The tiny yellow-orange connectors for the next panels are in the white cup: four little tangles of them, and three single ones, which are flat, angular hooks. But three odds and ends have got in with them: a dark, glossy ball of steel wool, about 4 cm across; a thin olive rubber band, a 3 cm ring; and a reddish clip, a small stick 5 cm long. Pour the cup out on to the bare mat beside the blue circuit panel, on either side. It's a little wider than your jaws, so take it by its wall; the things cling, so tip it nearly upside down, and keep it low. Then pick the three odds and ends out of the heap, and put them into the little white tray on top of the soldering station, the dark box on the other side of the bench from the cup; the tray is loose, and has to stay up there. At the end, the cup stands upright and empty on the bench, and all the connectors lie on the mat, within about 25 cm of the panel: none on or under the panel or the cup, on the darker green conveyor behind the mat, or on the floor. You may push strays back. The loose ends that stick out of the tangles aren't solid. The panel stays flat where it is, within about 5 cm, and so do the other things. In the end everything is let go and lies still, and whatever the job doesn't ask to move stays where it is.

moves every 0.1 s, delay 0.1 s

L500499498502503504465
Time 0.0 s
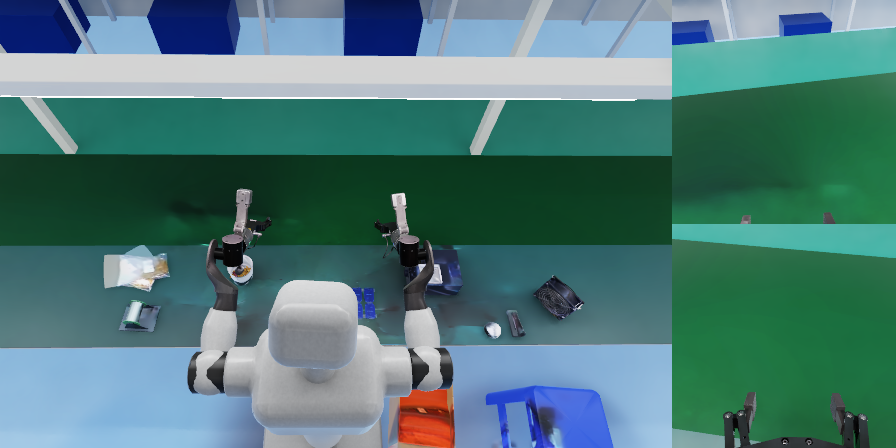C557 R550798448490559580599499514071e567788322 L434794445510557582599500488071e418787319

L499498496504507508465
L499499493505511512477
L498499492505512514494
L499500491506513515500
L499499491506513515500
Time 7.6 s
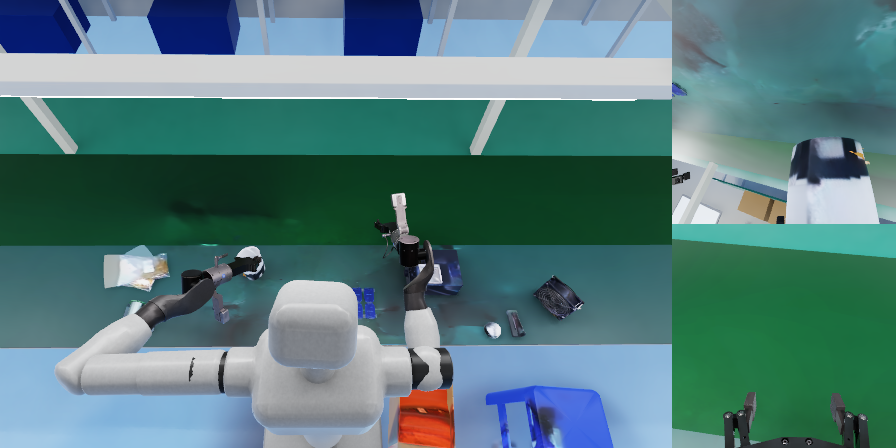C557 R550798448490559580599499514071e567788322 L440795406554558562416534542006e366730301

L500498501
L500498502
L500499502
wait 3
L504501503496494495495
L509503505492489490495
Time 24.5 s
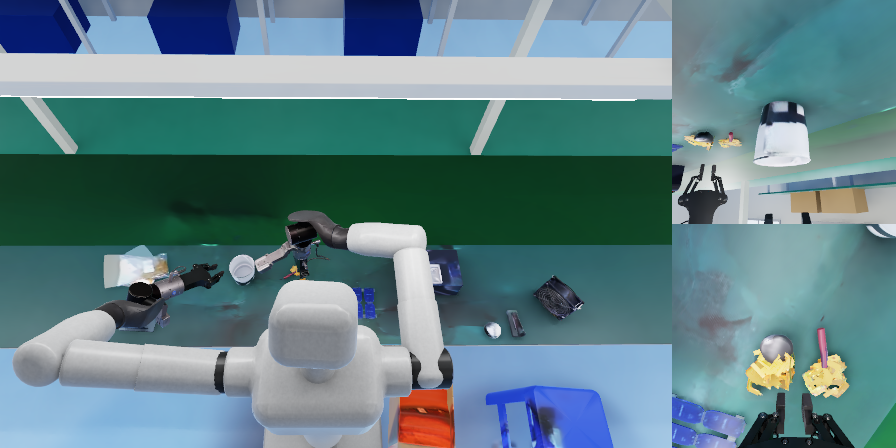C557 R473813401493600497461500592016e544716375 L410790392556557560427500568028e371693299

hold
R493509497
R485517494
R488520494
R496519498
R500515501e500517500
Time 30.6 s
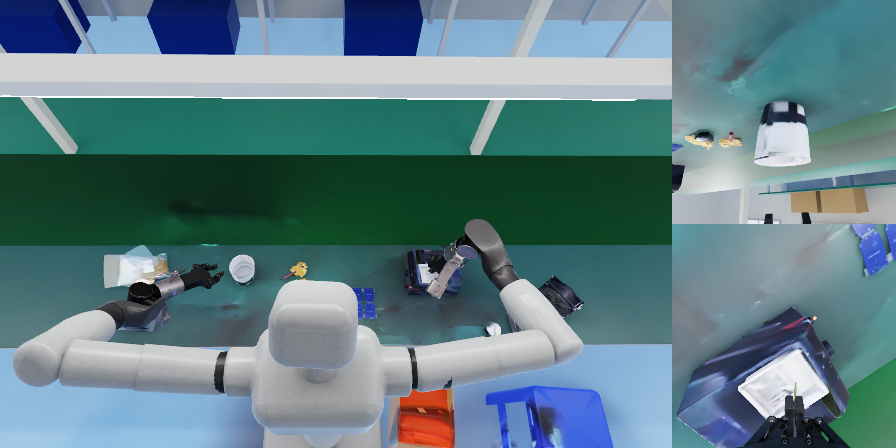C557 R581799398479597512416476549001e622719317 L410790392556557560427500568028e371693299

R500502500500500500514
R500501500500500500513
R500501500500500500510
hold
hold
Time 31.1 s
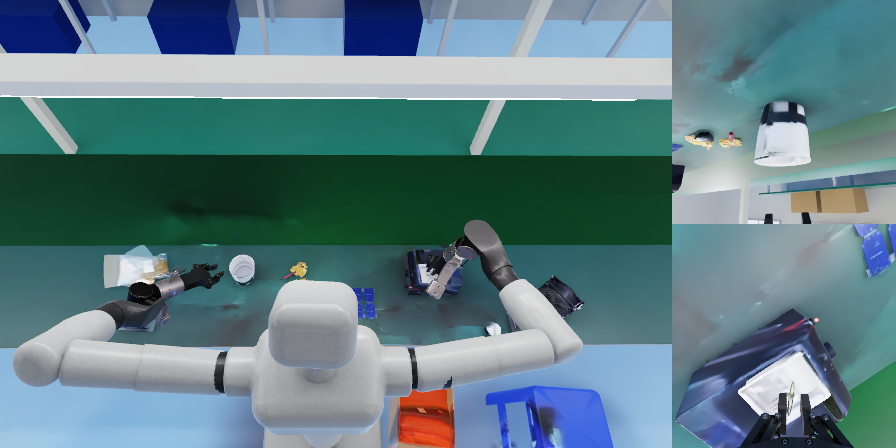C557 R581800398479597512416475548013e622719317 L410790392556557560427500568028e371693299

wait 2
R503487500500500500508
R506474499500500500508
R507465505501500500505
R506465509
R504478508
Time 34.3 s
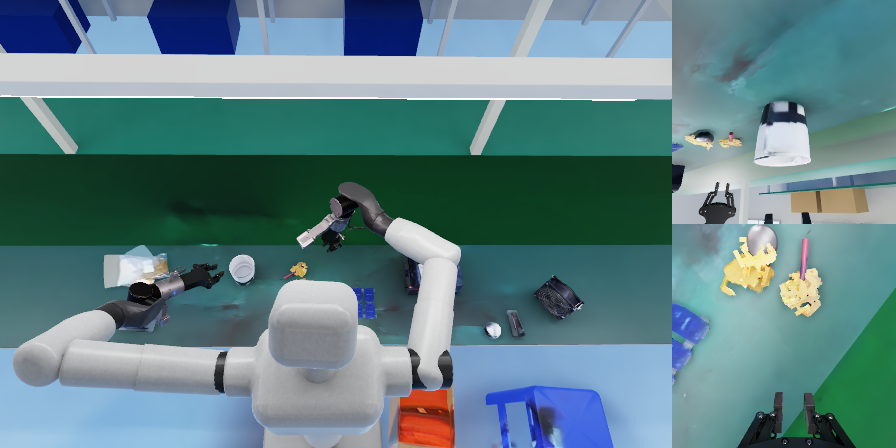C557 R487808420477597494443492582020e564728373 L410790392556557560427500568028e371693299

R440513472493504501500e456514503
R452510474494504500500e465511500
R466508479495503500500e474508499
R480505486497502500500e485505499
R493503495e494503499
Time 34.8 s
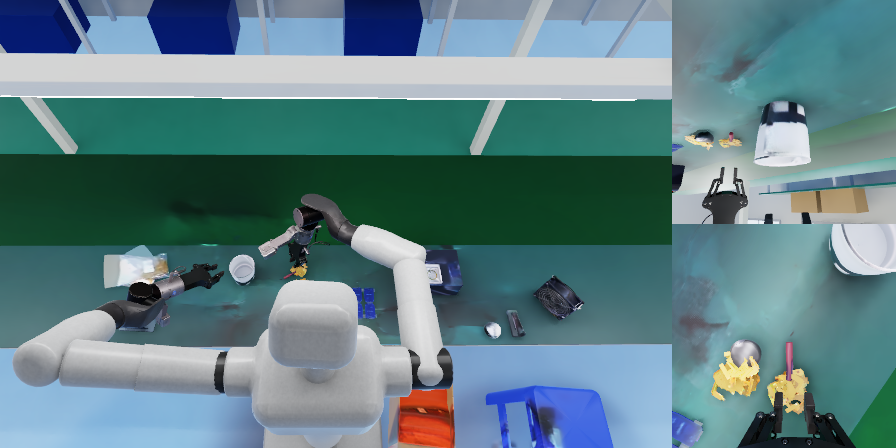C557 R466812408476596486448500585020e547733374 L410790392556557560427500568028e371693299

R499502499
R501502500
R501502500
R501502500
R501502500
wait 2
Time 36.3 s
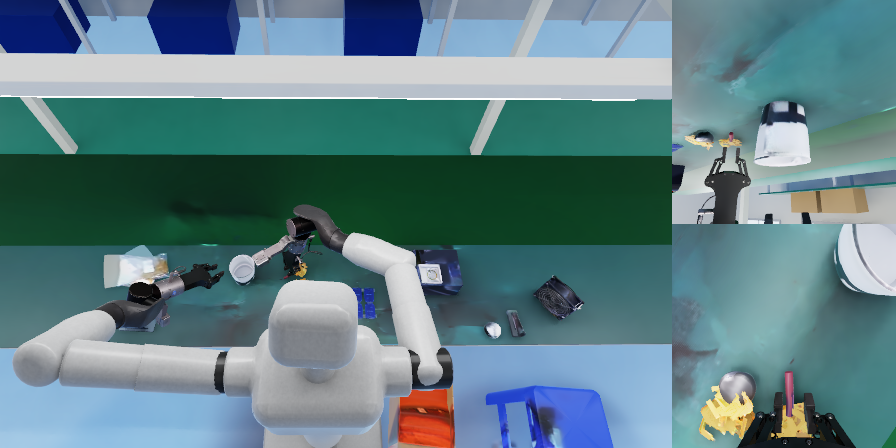C557 R461824406476596486449500586020e541738372 L410790392556557560427500568028e371693299

R500515499
R500509499
R499506498
R499503498
R499502498
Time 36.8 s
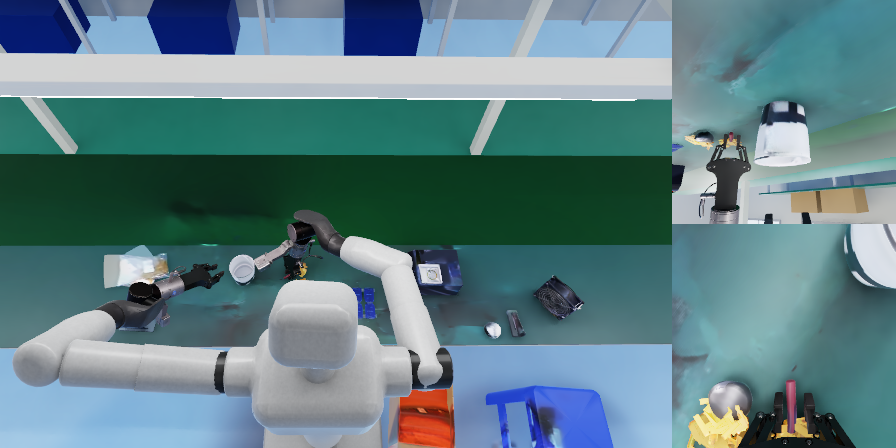C557 R461828406476596486449500586020e539740371 L410790392556557560427500568028e371693299

R499502498500499500492
R499502498500499500492
R499501498500499500488
R499501499500499500490
R499500499500499500493
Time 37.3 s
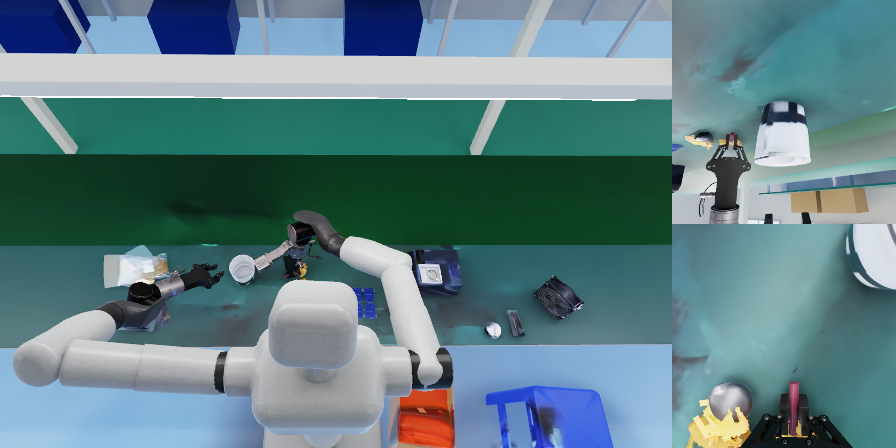C557 R461829405476596486448500586008e539739371 L410790392556557560427500568028e371693299

R500500500500500500494
R500500500500500500495
R500500500500500500495
R495485497
R491470495
R493451498
R499441502
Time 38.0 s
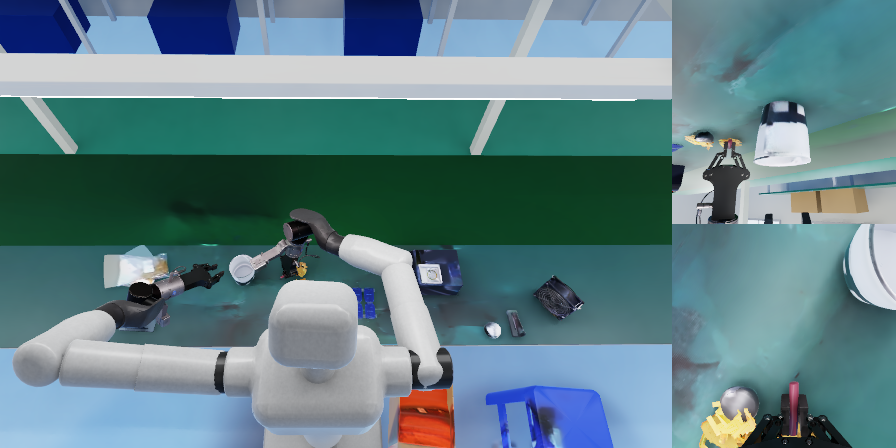C557 R459819403477596485448501585008e540736372 L410790392556557560427500568028e371693299

R500460504
R500485504e501486502
R501498501e499493501
R502498503
R500498501
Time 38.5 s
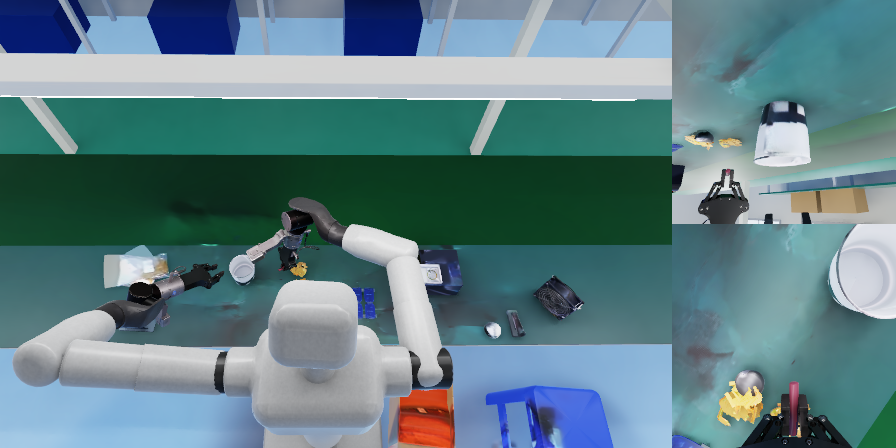C557 R459809404476596486448500586008e542729374 L410790392556557560427500568028e371693299

hold
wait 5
R506500504e502498500
R522498514502501497494e511493502
R546495527505503493494e523485503
R569490536507505491494e535477502
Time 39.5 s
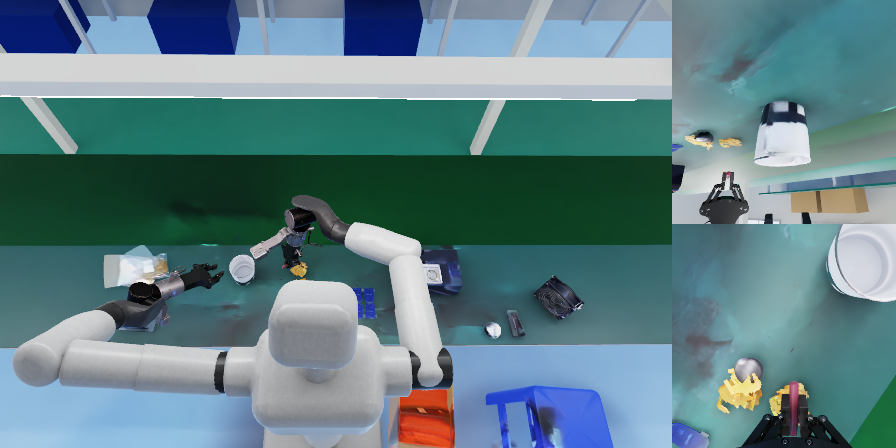C557 R467808409480597489449499586008e548724374 L410790392556557560427500568028e371693299

R589485542508507489494e546470499
R605479541508509487494e553465494
R616473533508510487494e559462486
R623470523507512488494e563461477
R624469509504514490494e563464469
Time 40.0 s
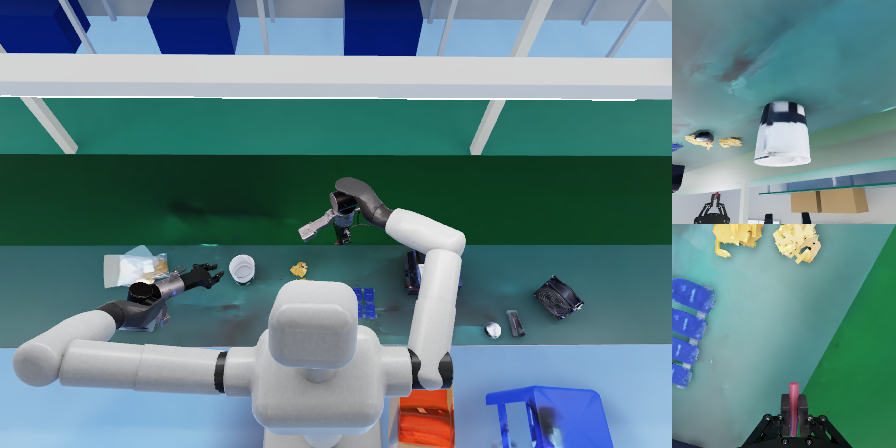C557 R519798427500600504463496593008e573710369 L410790392556557560427500568028e371693299

R618471494502514492494e562469461
R607475480501514495494e559475454
R592482468500514499494e554482450
R575489461499513502494e547490449
R557495459498511504494e539497452
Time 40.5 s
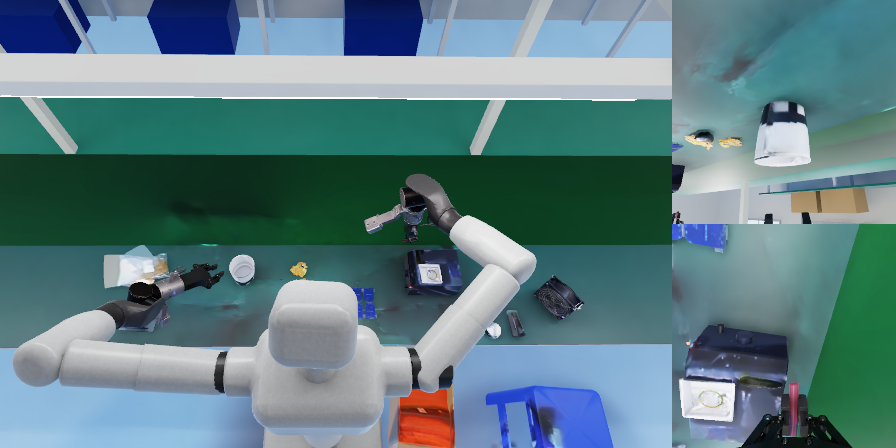C557 R570788418507600504487497599008e600699350 L410790392556557560427500568028e371693299

R540499461498509505494e531503457
R525502466498507505494e523506464
R515503474498505504494e516506474
R508502485499503503494e509504484
R503501494e504502493
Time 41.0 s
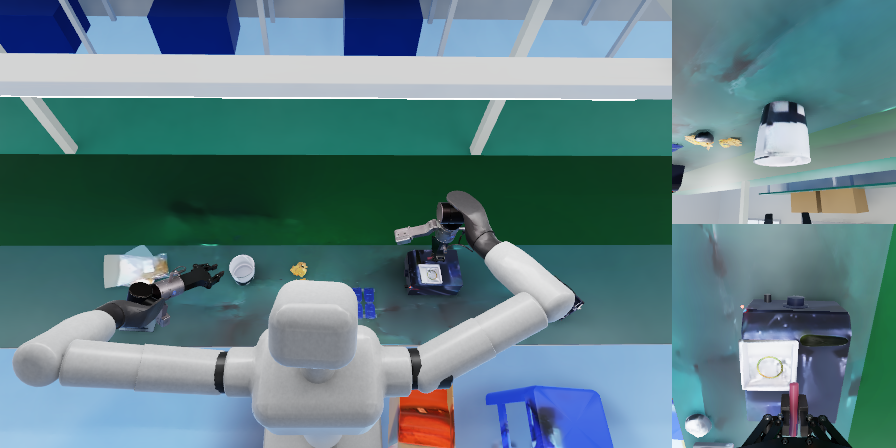C557 R583788403500600500498500600008e613700334 L410790392556557560427500568028e371693299

hold
hold
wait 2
R499515498
R497530497
R497530493
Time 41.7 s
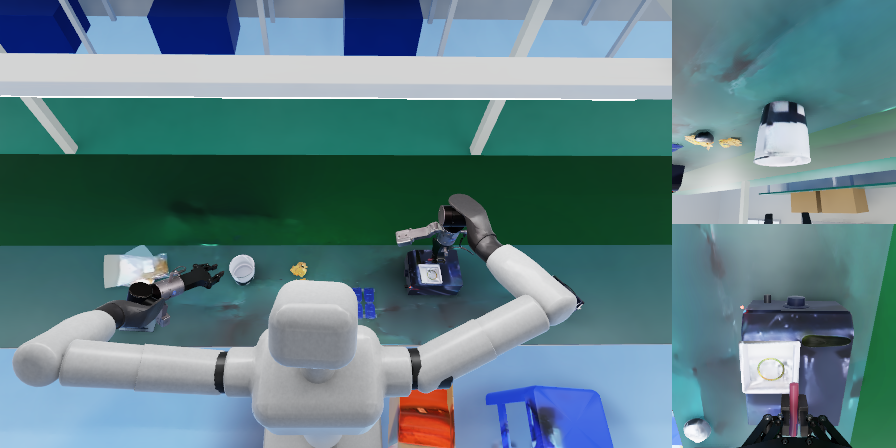C557 R583793403499600502498498600008e614701333 L410790392556557560427500568028e371693299

R498523494e503516504
R498520498e503517503
R499514497
R501506498
R501501500500500499514
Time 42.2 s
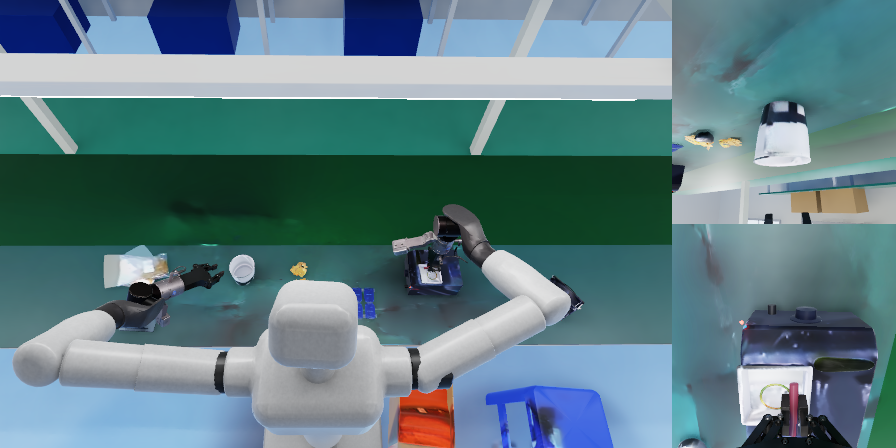C557 R582801402499600500498500600008e614706335 L410790392556557560427500568028e371693299

R501501500500500499509
R500501500500500500506
hold
hold
hold
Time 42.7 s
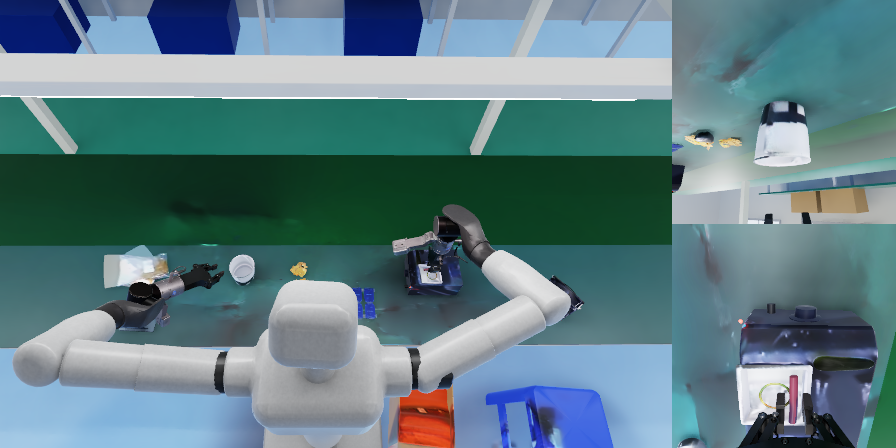C557 R582801402500600500498500600016e614706334 L410790392556557560427500568028e371693299

R502485500500500500537
R503469500500500500537
R505460502501500500525
R507460503501500500507
R505475503
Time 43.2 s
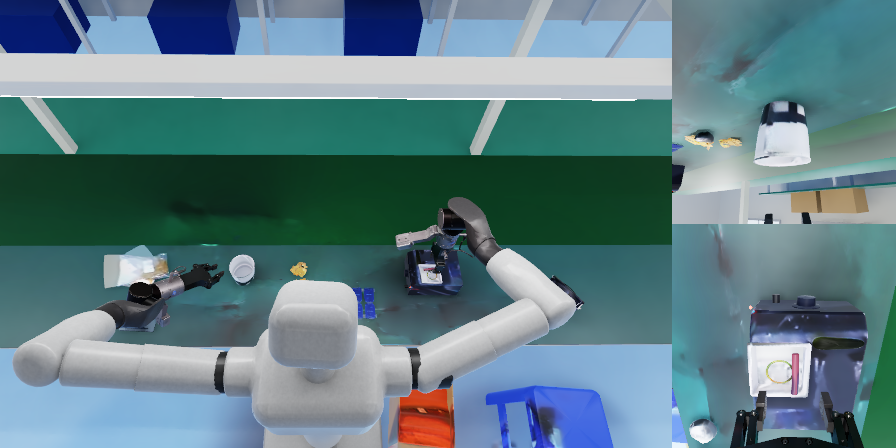C557 R584788401500600499498501600051e615704332 L410790392556557560427500568028e371693299

R503490503
R501498500
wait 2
R498500503e499499502
R489501510501499499500e495498511
R474504521503498498500e488497524
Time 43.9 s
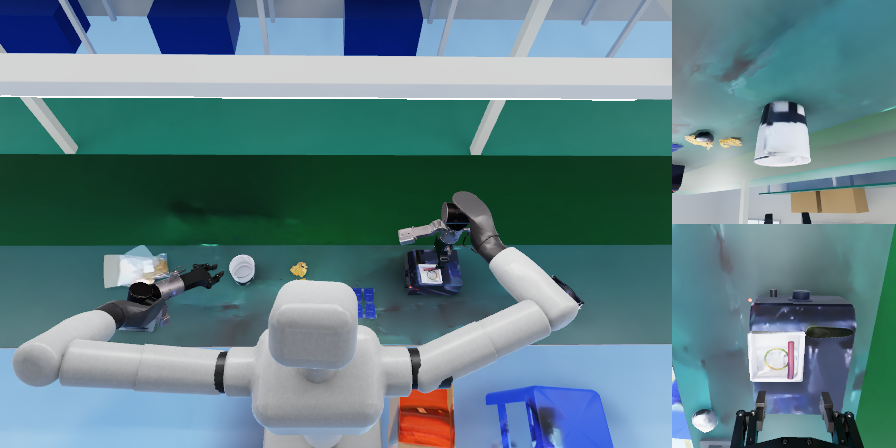C557 R583786404501600501498499600051e613703334 L410790392556557560427500568028e371693299

R456509528504496498500e480498537
R437516530503494499500e472502547
R418524528502493501500e464510554
R401532519501492504500e457519555
R386537506500492507500e451529552
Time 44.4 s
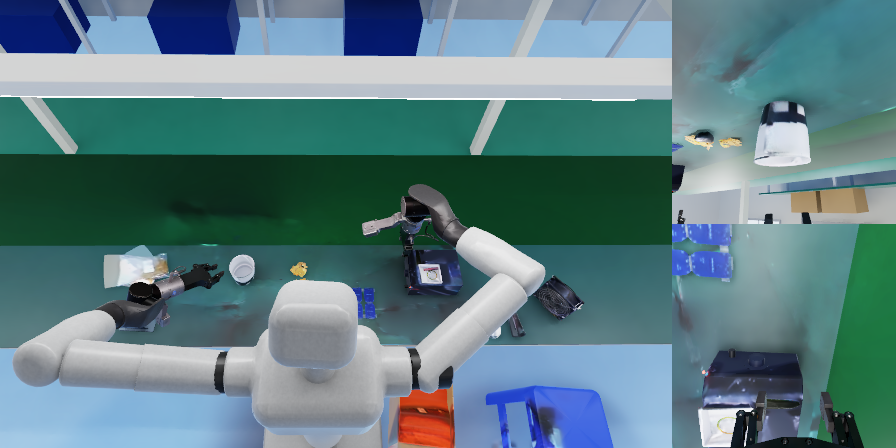C557 R548793418499600508489492599051e598707353 L410790392556557560427500568028e371693299

R378539490498493509500e447538546
R375538475496493511500e445545539
R380534463494495512500e446547529
R393526456492496512500e450545519
R411518456492497511500e457539511
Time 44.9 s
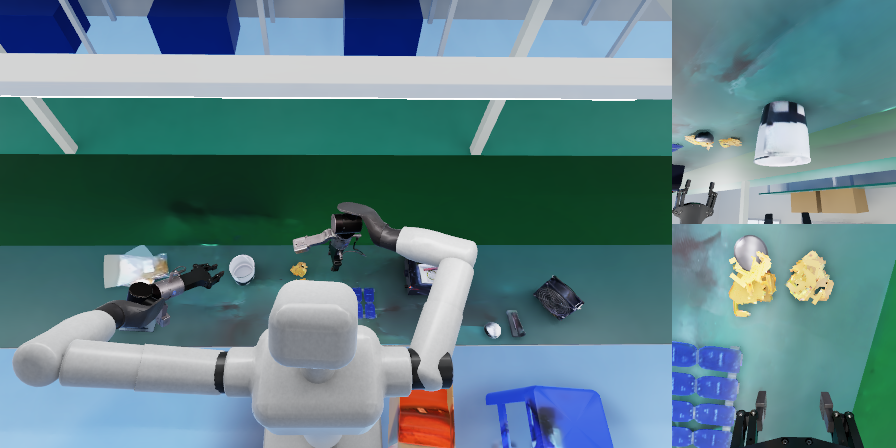C557 R490809405481598501481495598051e574724370 L410790392556557560427500568028e371693299

R434511463494499508500e468531505
R461506475496500505500e480519502
R484503489498500502500e492508500
R497501498
hold
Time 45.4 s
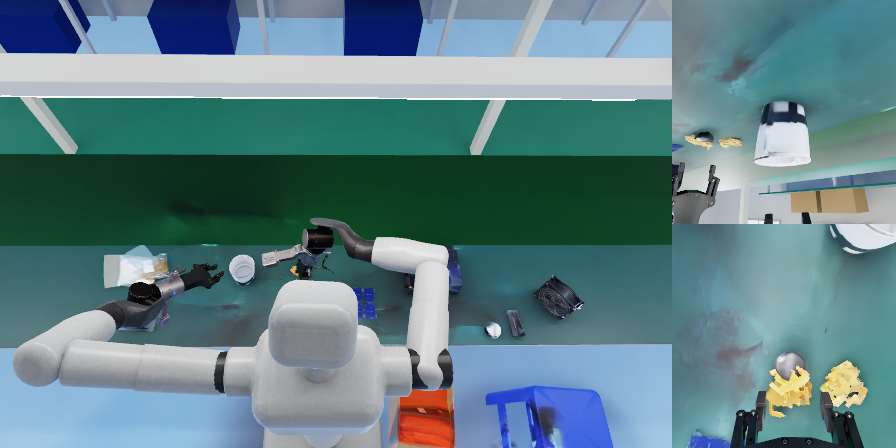C557 R472812395473596495481499598051e561734373 L410790392556557560427500568028e371693299

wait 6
R491513499501500494500
R483525498502500487500
R483524495502499488500
R492521497501499495500
R499522500
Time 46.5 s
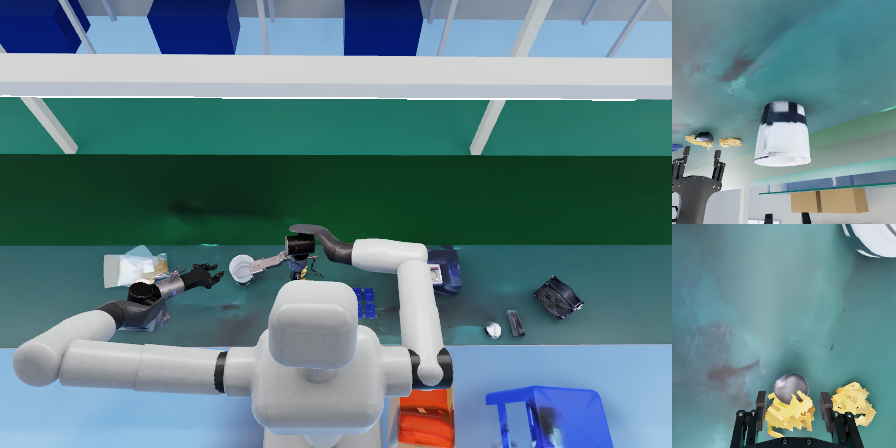C557 R466821394486599498480500598051e550735373 L410790392556557560427500568028e371693299

R501520500
R500514499
R500509500
R500507500
R500504500e497497501
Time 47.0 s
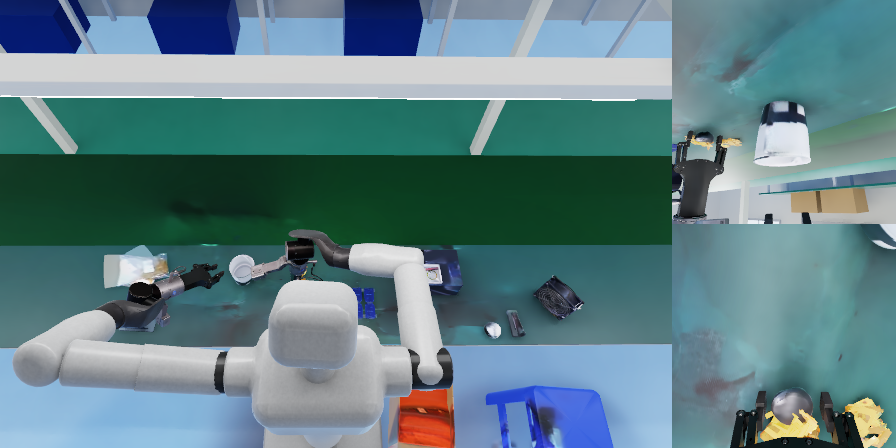C557 R467827394486599497481500598051e548738372 L410790392556557560427500568028e371693299

Re498495501
R501499503501500499492
R500499502501500500492
R500499501500500500484
R500499501500500500484
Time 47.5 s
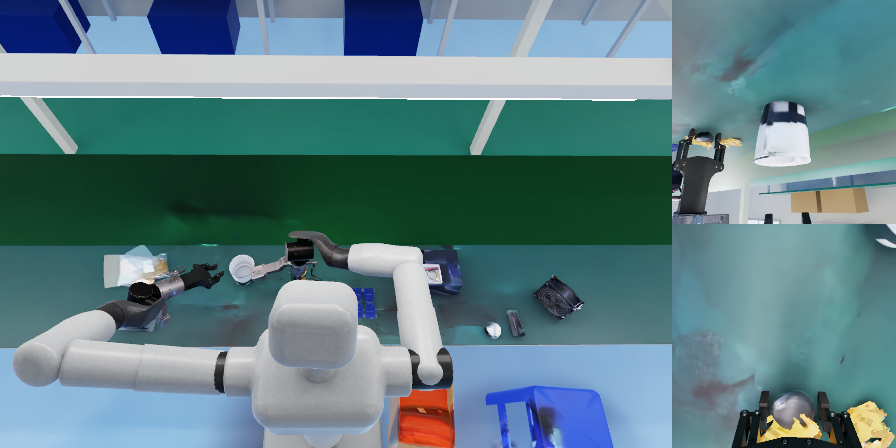C557 R467828393486599497481500598041e548738373 L410790392556557560427500568028e371693299

R500500501500500500484
R500500501500500500491
R500500501500500500495
hold
hold
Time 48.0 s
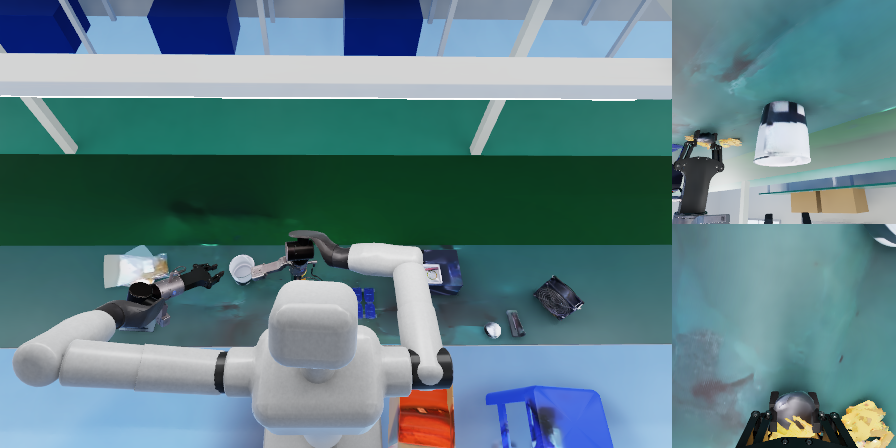C557 R467828394486599497481500598027e547737373 L410790392556557560427500568028e371693299

hold
R492498498
R484496497
R486480497
R493464499
R497455502
R499454502
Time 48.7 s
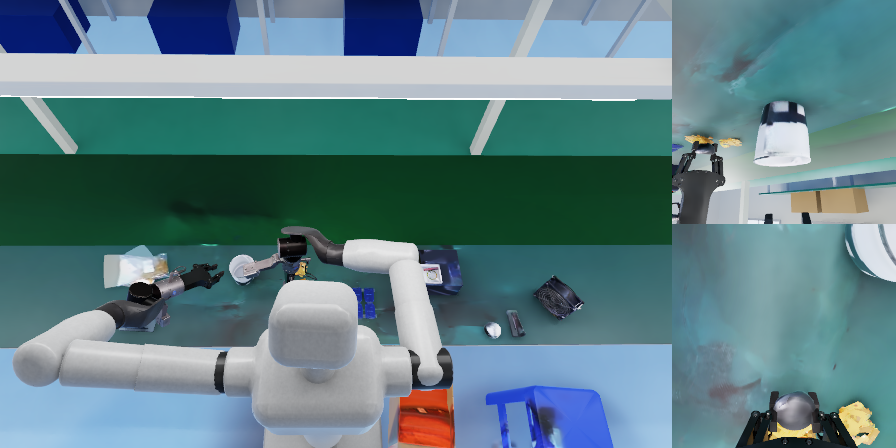C557 R462816392487599496481501598027e545733373 L410790392556557560427500568028e371693299

R500471503
R500489503
R502500500
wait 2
R506500503e504499500
R521499513502502498500e512494501
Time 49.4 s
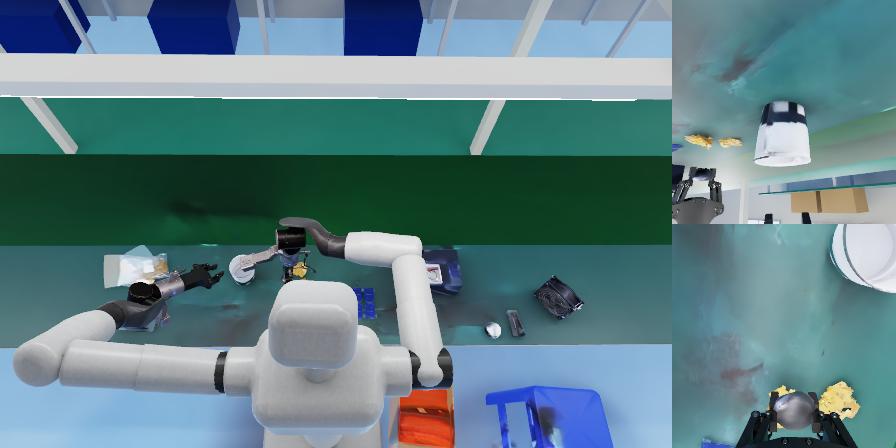C557 R462809393486599497481500598027e548726374 L410790392556557560427500568028e371693299

R542496525504504495500e523487501
R562492536505507493500e534481500
R580488542505509491500e543475496
R595483542505511490500e550471491
R606477537505513491500e557468484
